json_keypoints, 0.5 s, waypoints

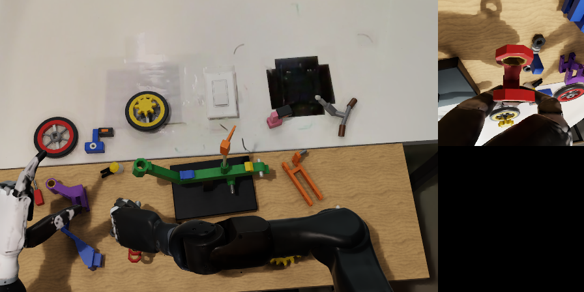R 388 146 84, 50 10 -86, 8 98 16, 16, tips 15 90 168, 13 125 187, 6 91 124, -8 97 116, -31 110 118. L 413 232 304, 61 -76 -24, 58 22 79, 95, tips -15 70 164, -15 178 166, -3 110 116, 11 112 111, 35 114 109. Camera 139 15 1118, 35 -4 -94, -12 -99 0
{"right": {"points": [327.9, 134.2, 186.8, 386.4, 128.1, 80.7, 389.4, 163.8, 86.5], "thumb": [14.7, 90.4, 168.0], "index": [13.5, 125.4, 187.4], "middle": [6.2, 91.4, 123.9], "ring": [-8.5, 96.9, 116.3], "little": [-30.5, 110.3, 118.3]}, "left": {"points": [340.5, 322.6, 332.2, 446.6, 243.9, 348.9, 380.1, 219.2, 258.4], "thumb": [-15.5, 69.6, 163.7], "index": [-15.4, 177.9, 165.8], "middle": [-3.3, 110.4, 115.7], "ring": [10.9, 112.1, 111.1], "little": [34.5, 113.6, 109.3]}}

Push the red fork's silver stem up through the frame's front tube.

{"right": {"points": [355.0, 80.5, 240.4, 357.9, 105.3, 122.6, 363.8, 123.6, 128.3], "index": [13.5, 125.0, 187.3]}, "left": {"points": [340.6, 322.1, 333.2, 446.4, 243.5, 351.3, 380.6, 218.1, 260.5]}}
